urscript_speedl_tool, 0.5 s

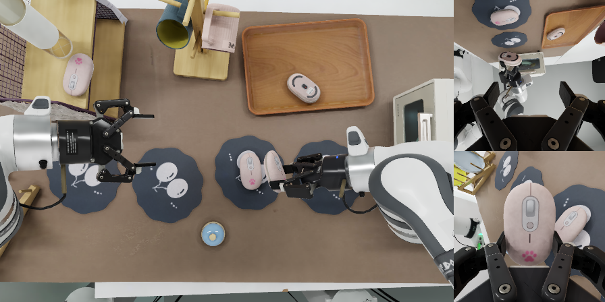R 129 691 -14, -81 57 -9, 44 71 55, 60. L -132 564 60, 87 49 8, -3 -11 99, 88. Camera 851, 1 100 7, 100 -1 0

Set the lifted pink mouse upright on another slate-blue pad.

speedl(in_tool([-0.128, 0.179, -0.079, -1.09, -0.43, 0.59]), a=5) # right
rq_move(200) # right
speedl(in_tool([0.150, 0.108, -0.143, 0.62, 0.75, 1.56]), a=5) # left
rq_move(0) # left
